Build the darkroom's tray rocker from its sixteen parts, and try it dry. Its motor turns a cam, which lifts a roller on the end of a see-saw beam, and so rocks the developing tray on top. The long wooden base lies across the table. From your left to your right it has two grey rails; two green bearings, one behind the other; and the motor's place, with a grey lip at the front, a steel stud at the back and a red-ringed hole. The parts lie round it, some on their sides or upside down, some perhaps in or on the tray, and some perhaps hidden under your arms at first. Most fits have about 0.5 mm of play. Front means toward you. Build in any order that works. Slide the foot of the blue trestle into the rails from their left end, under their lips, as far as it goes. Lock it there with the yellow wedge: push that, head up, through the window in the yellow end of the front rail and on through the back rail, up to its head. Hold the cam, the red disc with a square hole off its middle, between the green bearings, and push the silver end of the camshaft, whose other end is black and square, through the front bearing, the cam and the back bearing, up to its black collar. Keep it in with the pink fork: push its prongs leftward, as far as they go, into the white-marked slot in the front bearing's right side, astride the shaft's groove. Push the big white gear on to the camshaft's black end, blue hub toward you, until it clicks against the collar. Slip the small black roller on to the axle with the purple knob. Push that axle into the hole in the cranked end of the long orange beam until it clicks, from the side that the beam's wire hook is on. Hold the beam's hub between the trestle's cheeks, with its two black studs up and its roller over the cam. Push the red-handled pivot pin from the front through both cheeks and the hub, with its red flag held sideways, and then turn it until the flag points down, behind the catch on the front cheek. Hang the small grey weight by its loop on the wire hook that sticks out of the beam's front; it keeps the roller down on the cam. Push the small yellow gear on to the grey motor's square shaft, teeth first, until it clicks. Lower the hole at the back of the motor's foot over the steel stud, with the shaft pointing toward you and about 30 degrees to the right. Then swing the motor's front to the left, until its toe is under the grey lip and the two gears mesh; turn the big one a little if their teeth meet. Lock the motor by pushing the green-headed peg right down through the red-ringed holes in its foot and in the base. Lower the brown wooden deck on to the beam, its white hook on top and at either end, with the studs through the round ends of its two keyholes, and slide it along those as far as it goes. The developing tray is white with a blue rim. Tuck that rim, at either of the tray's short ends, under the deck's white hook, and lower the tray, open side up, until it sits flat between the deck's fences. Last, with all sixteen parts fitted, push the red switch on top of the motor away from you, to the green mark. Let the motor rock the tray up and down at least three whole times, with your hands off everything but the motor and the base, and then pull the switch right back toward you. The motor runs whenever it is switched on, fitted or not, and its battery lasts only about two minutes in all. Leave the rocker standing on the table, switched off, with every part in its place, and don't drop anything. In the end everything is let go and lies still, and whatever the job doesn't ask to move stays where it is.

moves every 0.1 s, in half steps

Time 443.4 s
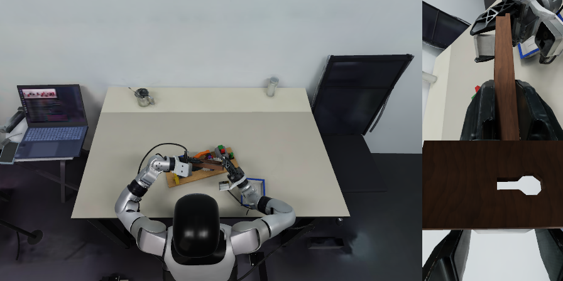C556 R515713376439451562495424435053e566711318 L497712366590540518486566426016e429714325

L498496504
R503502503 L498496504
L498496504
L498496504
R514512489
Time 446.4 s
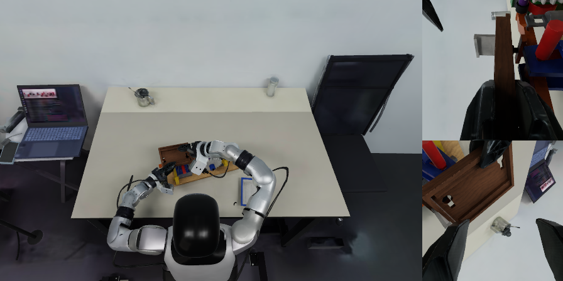C556 R476711380430563534432427496059e545682339 L467731379568508573489599499016e424726303

R490492508490500493500
R486488511491498491500
R491488511491500491500
R491490511490500493500
R488490508490500493500
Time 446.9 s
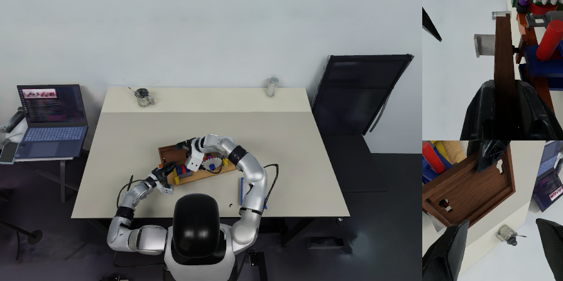C556 R473711381435571527426433500059e537681341 L467731379568507573490599499016e424726303

R491490509494502495500
R499490508
R502492505
R501492503
R501492503
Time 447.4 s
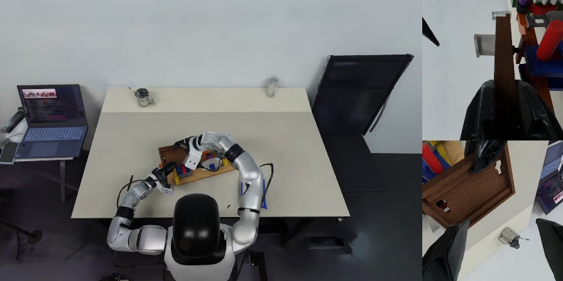C556 R472710382436573526425434501059e534680341 L467731379568507573490599499016e424726303

R501494503
R501496503
hold
hold
hold
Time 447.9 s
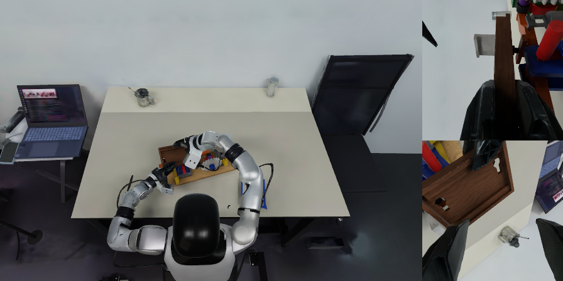C556 R472709382436573526425434502059e534680341 L468731379568507573490600499016e424727303

hold
L501502503
L502504505
L503506508501498498490
L502506510
L501506507
L498502504
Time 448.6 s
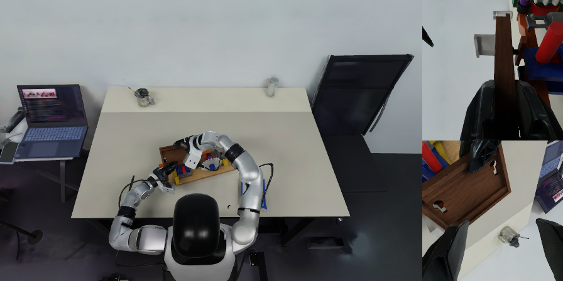C556 R472709382436573526425434502059e534680341 L468731380568506573492600499016e425727303

hold
hold
hold
L497502501500496504490
L497504501500496504490
L497504501
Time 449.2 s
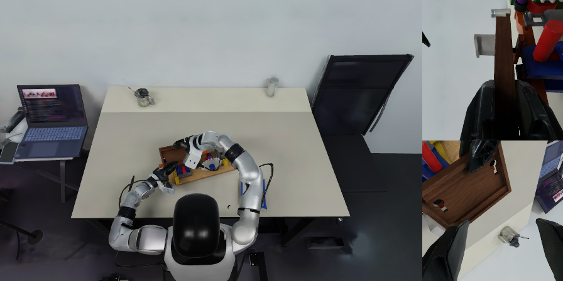C556 R472709382436573526425434502059e534680341 L468732380566507574490599499016e425727303

L497506501
L497506501
L500508500
L500508500
L502510501
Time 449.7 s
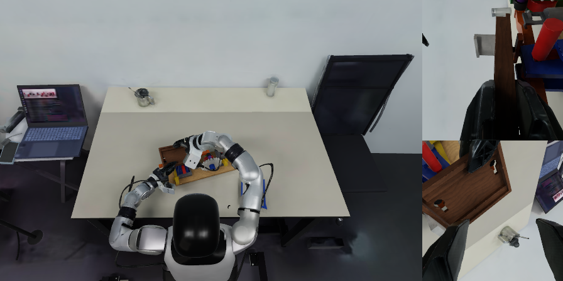C556 R472709382436573526425434502059e534680341 L468732380566507575490600500016e425728303

L499510502
L497510501
L496512498
L496512498
L499514497
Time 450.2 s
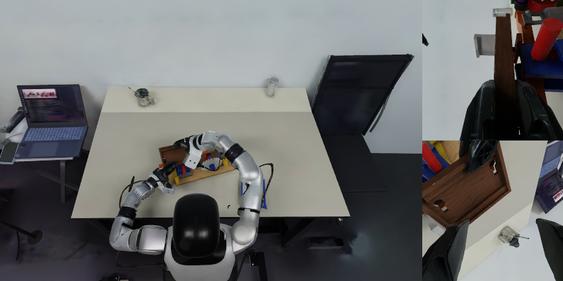C556 R472709382436573526425434502059e534680341 L468732380566506575491600501016e425728303

L500514496
L499516497
L498518499
L497516501
L497516501
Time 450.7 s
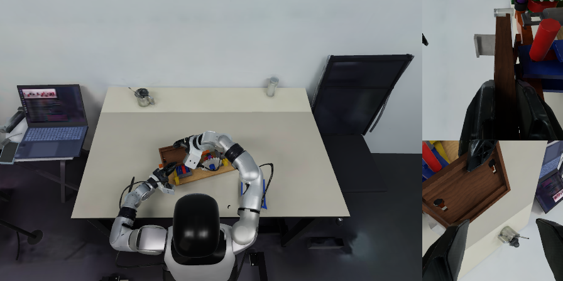C556 R472709382436573526425434502059e534680341 L468733380567504575492600501016e426728303

L498516499494498504490
L498516499494498504490
L498514499496498505490
L498514499
L498512499
L498512499
L498510499
L500510500
L500510500
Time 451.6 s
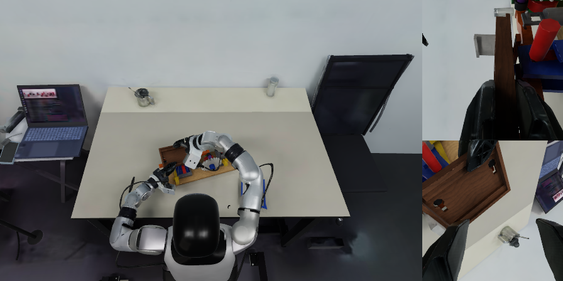C556 R472709382436573526425434502059e534680341 L468733380566504575492600502016e426728303

L498510499
L498510499
L498508499
L498508499
L498510499
L498510499
L498510499
L498508499496500500490
L496506498493500501490
L496504498493500501490
L495504498493500501490
L496506500495498502490
L497506503
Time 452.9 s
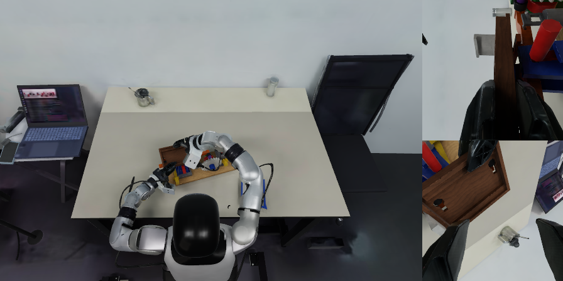C556 R472709382436573526425434502059e534680341 L468733380566506575492600499016e425728303

L496508498497500503490
L497508497497502503490
L499508497
L498508499497500503490
L500506500
L500506500
L498508499
L498508499
L498508499
L498508499
L498508499
L498510499
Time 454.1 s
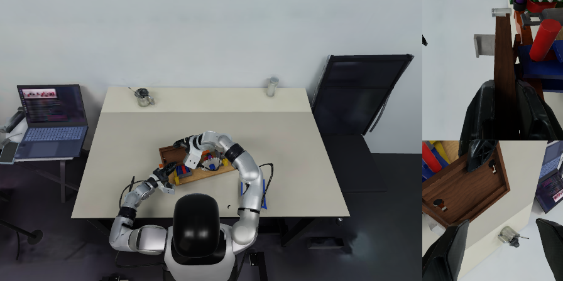C556 R472709382436573526425434502059e534680341 L468733380566506575491600499016e425728303

L498508499
L496508498
L498508499
L498508499
L498510499
L496508498
L497506497497502501490
L495506496497504501490
L496506494497506501490
L498500495
L500498496
L501500498
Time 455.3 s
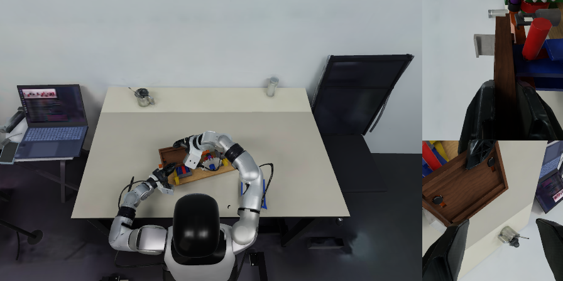C556 R472709382436573526425434502059e534680341 L467734380567508574490599498016e425727303

L502500501500500500490
hold
hold
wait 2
L502500496501500498490
L502500495
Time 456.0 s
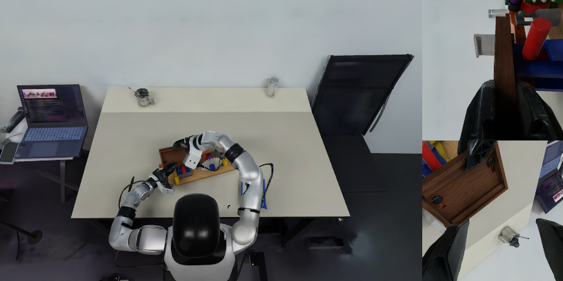C556 R472709382436573526425434502059e534680341 L467734380567508574491600498016e425728303

L503502493
L504500491501498498490
L505500489
L507500490
L505500489
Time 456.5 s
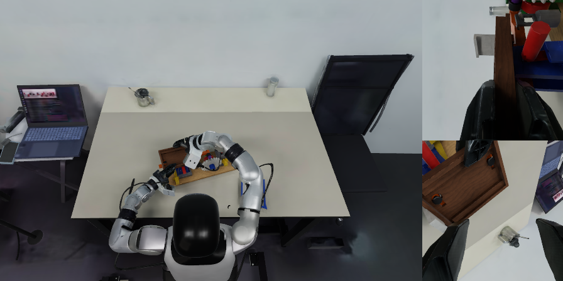C556 R472709382436573526425434502059e534680341 L468734379565507576491600498016e425728301

L504500486
L507500485
L507500484
L508498482
L509498480
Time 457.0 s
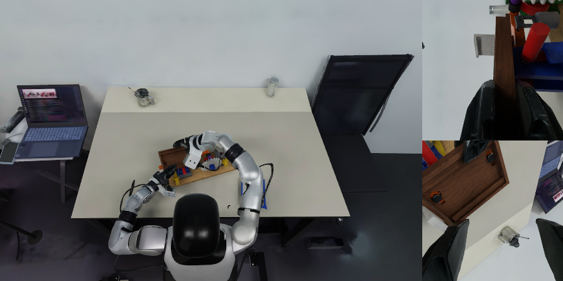C556 R472709382436573526425434502059e534680341 L468734377564507576491600498016e425729300

L509498484
L508498486
L509500489
L509500489501506498490
L509500489501506498490
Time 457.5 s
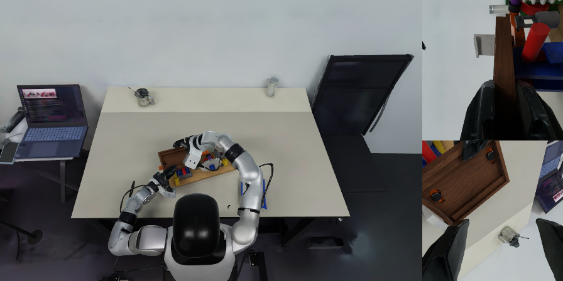C556 R472709382436573526425434502059e534680341 L468734377564507577490600498016e425729299

L508500488498506499490
L508500488498506499490
L508500488499506497490
L508502488499506497490
L507502490499506497490
L509500491499506497490
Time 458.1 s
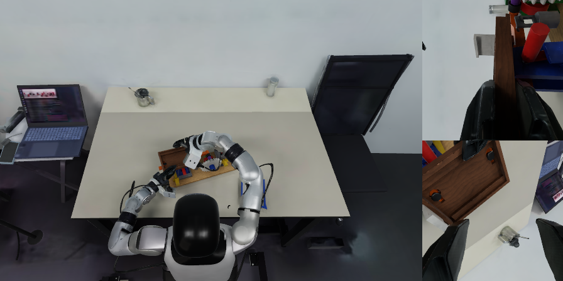C556 R472709382436573526425434502059e534680341 L468734377564507577490600498016e425729299

L508502488498506499490
L508502488
L508502488
L507502490
L507502490
L508502488498506499490
L507502494499506497490
L505502498499506497490
L503502503
L501502507
L500502504
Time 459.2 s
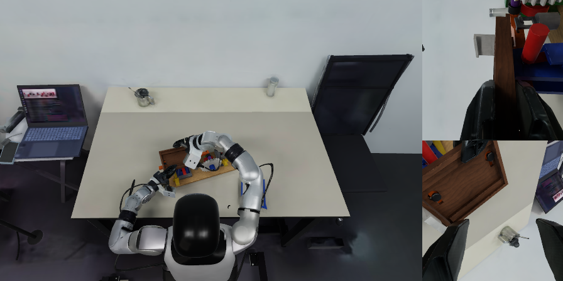C556 R472709382436573526425434502059e534680341 L468735377566507575491600499016e425729300

hold
hold
hold
hold
L501500498
L502500496
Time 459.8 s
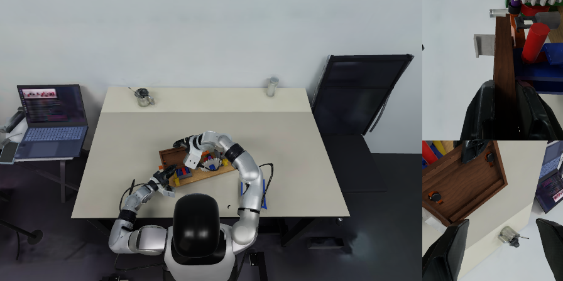C556 R472709382436573526425434502059e534680341 L468735377566507575491600498016e425728301

L502500495
L503500493500498500490
L504500491
L504500491
L504500491
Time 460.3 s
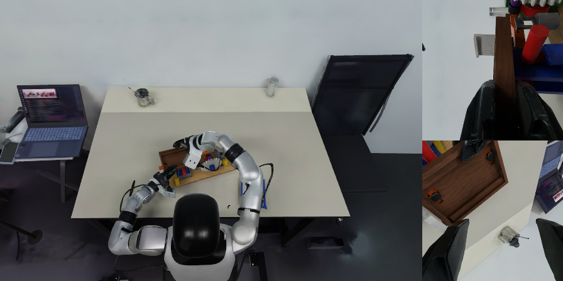C556 R472709382436573526425434502059e534680341 L468735377565507576491600498016e425729299

L504500491
L504500491
L506500492
L506500492
L505500494
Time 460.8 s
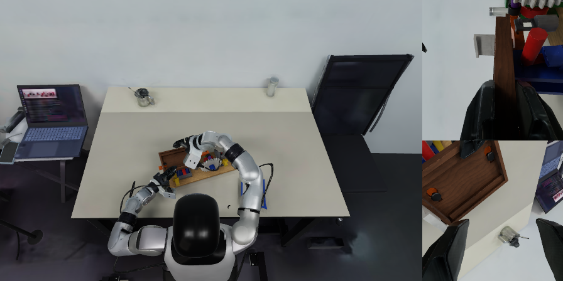C556 R472709382436573526425434502059e534680341 L468735376564507576491600498016e425729298

L504500495
L504500495
L504500495
L504500495
L503500497
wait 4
L502500495
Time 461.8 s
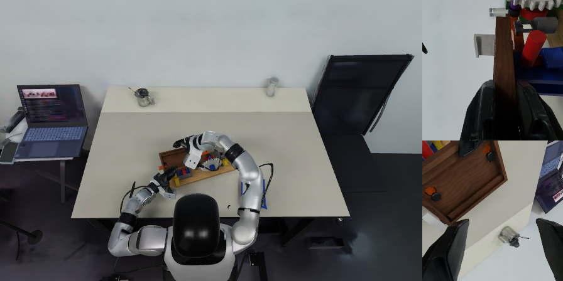C556 R472709382436573526425434502059e534680341 L469735375565507576491600498016e425729298

L504500491
L505500489
L504500491
L505498494
L506498492
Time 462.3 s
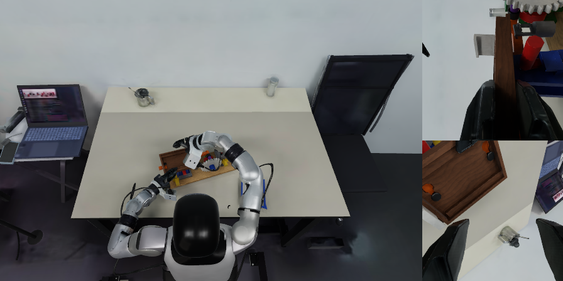C556 R472709382436573526425434502059e534680341 L469735374564507576491600498016e425729297

L505498494
L505498494
L504498495
L504498495
L504498495
L504498495
L504498495
L504498495
L504498495
L504500495
L504500495
L504500495
L504500495
R495500491491500516472 L504500495500504500516
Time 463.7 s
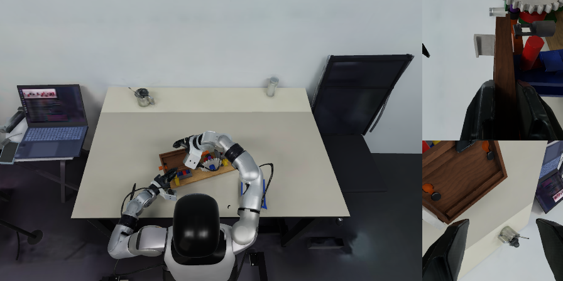C556 R472709382436572526426433502053e535681341 L470735374564508576491600498017e425729296

R490498482482500529472 L504500495500504500516
R485494476476502539483 L502498496501502498512
R483488475475502541500 L495488506
R484482477476504544500 L479486488
R485478480476506544500 L463486470
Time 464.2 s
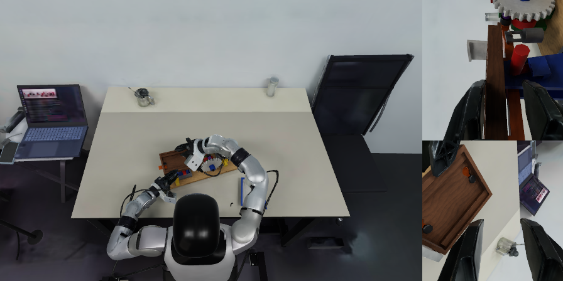C556 R470709378419556517446418517032e540686341 L469737370566510575489599496030e424728294

R486474483476508544500 L461472456500498504500
R489472486476510544500 L467462457498498510500
R495470491476512544500 L486438463494500517500
R499468493477512542500 L495428472492498523500
R503468497478512543500 L503420473488498526500
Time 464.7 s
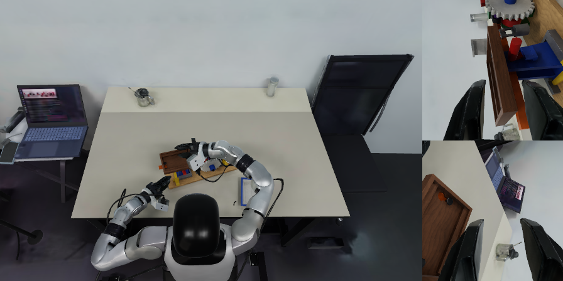C556 R470704377407533518475410536032e546692339 L464731360563526573474596487030e418718285

R505468498478514543500 L503422473488498527500
R512468503477516542500 L502442486493498516500
R514468504476518539500 L499464497
R520470509476520539500 L496484505
R523472508476520538500 L496492505
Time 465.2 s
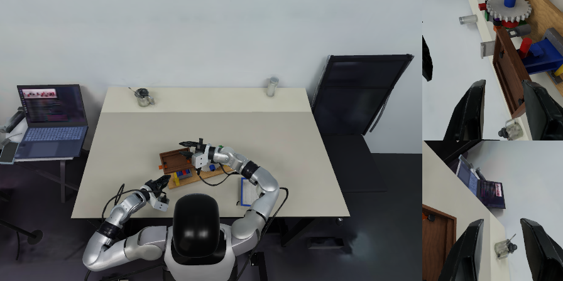C556 R473700378404512526503414551032e551696337 L464723357560537571465592482030e416711284

R527476512476522538500 L497494503
R529478513476524538500 L497494503
R535484516475524535500 L498494504
R538488517476526533500 L499496502
R540494518475526531500
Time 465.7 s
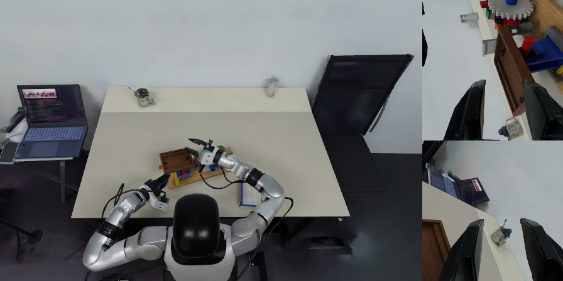C556 R481698383411494546537432563032e557701333 L464722358559536572465592483030e416711284

R542498519475528531500
R545504518474530528500
R547508517474530528500
R550514516473530525500
R550520516472532523500
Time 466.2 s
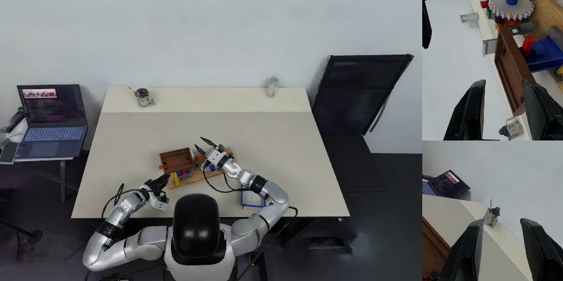C556 R492701388427489567564454562032e561704328 L464722358559536572465592483030e416711284

R553526513471532520500
R554532511472534518500
R554538507471534515500
R553544504472534514500
R555550499471534511500
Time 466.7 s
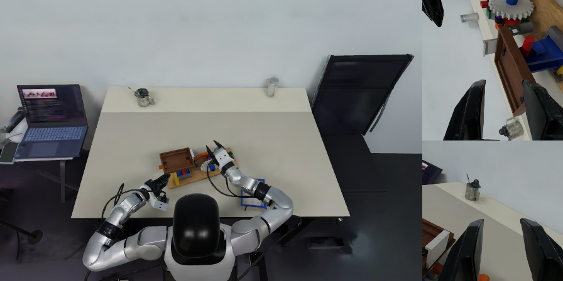C556 R504710391448499586583475550032e564706324 L464722358559536572465592483030e416711284

R555554494472534509500
R555556490471534507500
R557560486470534504500
R536538488479522502500
R533540484480520500500
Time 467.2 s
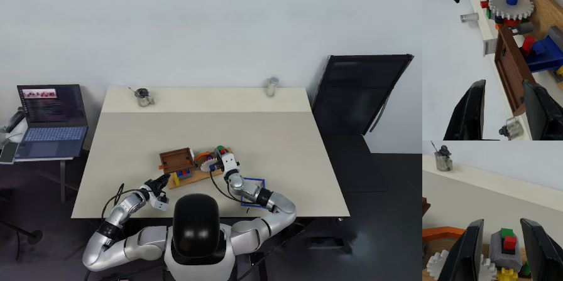C556 R515722389469516594593486533032e567707320 L464722358559536572465592483030e416711284

R540548481478524499500
R534544483480520500500
R534544478479520497500
R541550472477524496500
R534544474479520497500
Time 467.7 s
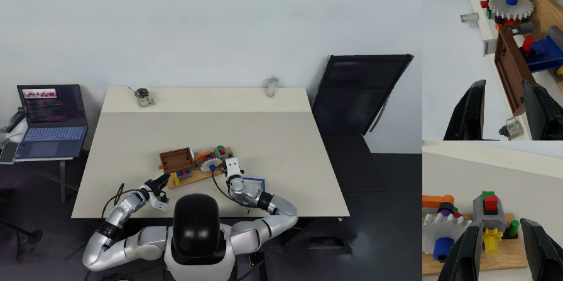C556 R523731386485531594597489519032e568708318 L464722358559536572465592483030e416711284

R534546469478518495500
R538550464475522493500
R533546466478518495500
R531548461477518492500
R536554455475520491500
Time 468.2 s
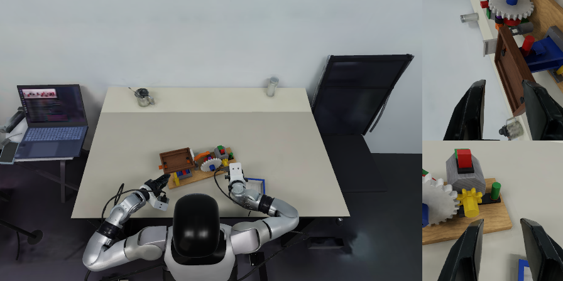C556 R531741379502547588599487505032e568709316 L464722358559536572465592483030e416711284

R530546459477516492500
R529546456475516491500
R527544455476514489500
R526546452476514489500
R516532465484508493500
